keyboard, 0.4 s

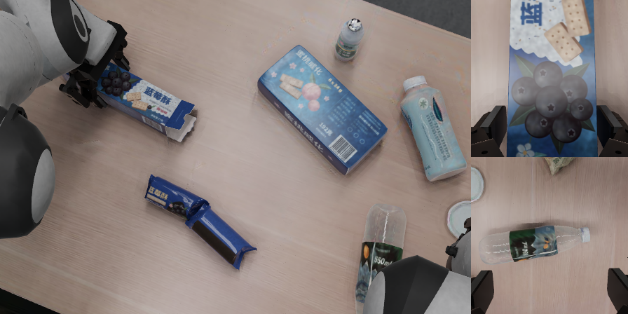R 265 949 84, -1 100 -2, -33 -2 -95, 85. L -212 1224 447, 29 94 -17, -48 0 -88, 67. Camera 1252, 0 97 25, 100 0 0

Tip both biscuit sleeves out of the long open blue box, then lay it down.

L> a15 r48 w8 z18
